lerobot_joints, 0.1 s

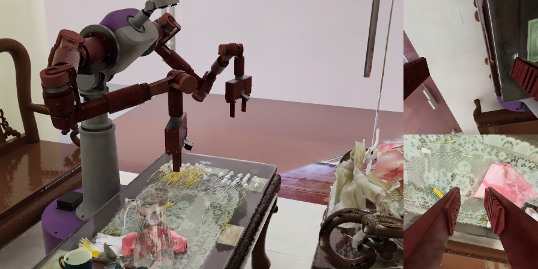R joints 19 32 27 -113 80 98 38, 399 -372 240, -1 3 -100, 23 -97 -3, 26. L joints 4 64 -53 -111 -50 123 -35, 397 373 208, 0 2 -100, -28 -96 -1, 92. Camera 959 -1676 866, -32 88 -34, 94 34 0
{"right_j1.pos": 19.1, "right_j2.pos": 31.6, "right_j3.pos": 27.4, "right_j4.pos": -113.2, "right_j5.pos": 80.4, "right_j6.pos": 98.1, "right_j7.pos": 37.6, "right_grip.pos": 28, "left_j1.pos": 4.1, "left_j2.pos": 64.4, "left_j3.pos": -53.4, "left_j4.pos": -110.6, "left_j5.pos": -49.8, "left_j6.pos": 123.4, "left_j7.pos": -35.0, "left_grip.pos": 100}

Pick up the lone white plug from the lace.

{"right_j1.pos": 18.6, "right_j2.pos": 37.6, "right_j3.pos": 23.2, "right_j4.pos": -110.1, "right_j5.pos": 76.1, "right_j6.pos": 95.8, "right_j7.pos": 24.0, "right_grip.pos": 13, "left_j1.pos": -0.5, "left_j2.pos": 67.8, "left_j3.pos": -46.1, "left_j4.pos": -107.7, "left_j5.pos": -50.9, "left_j6.pos": 120.4, "left_j7.pos": -22.8, "left_grip.pos": 100}
